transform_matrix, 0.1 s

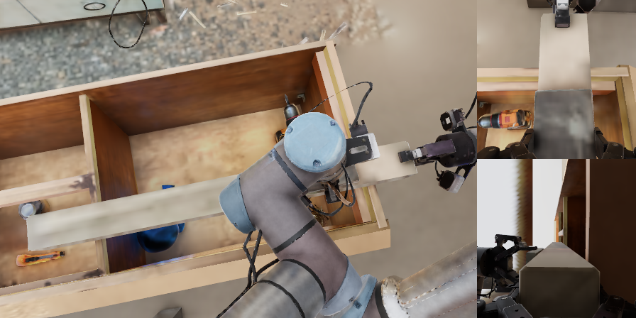R 408 -383 444, -4 100 -4, 0 -4 -100, 78. L 401 -219 493, 1 -29 -96, -100 -5 1, 68. Camera 292 -15 1229, 21 -3 -98, -14 -99 0
right matrix: 0.999 -0.005 -0.040 0.408 0.040 -0.038 0.999 -0.383 -0.006 -0.999 -0.037 0.444; gripper: 0.078
left matrix: 0.049 -0.999 0.009 0.401 -0.955 -0.050 -0.293 -0.219 0.293 0.006 -0.956 0.493; gripper: 0.068

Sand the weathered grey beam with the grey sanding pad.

right matrix: 0.999 -0.006 -0.040 0.408 0.039 -0.036 0.999 -0.383 -0.008 -0.999 -0.036 0.444; gripper: 0.049
left matrix: 0.049 -0.999 0.010 0.402 -0.939 -0.050 -0.340 -0.283 0.340 0.007 -0.941 0.495; gripper: 0.048
